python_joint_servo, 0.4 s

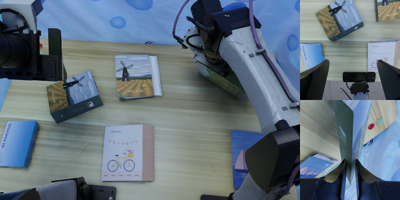R joints 19 110 104 -72 20 -39, 383 -180 168, 29 -26 -92, 77 -51 38, 15. L joints 11 84 109 -87 5 10, 270 276 302, 47 1 -88, 0 -100 -1, 87. Camera 56 0 719, 36 6 -93, 8 -100 -4
right.servo_j([0.335, 1.920, 1.808, -1.258, 0.343, -0.677])
right.gripper.move(0.015)
left.servo_j([0.200, 1.470, 1.894, -1.511, 0.085, 0.173])
left.gripper.move(0.087)

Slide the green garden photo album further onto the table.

right.servo_j([0.472, 1.795, 1.564, -1.111, 0.451, -0.512])
right.gripper.move(0.000)
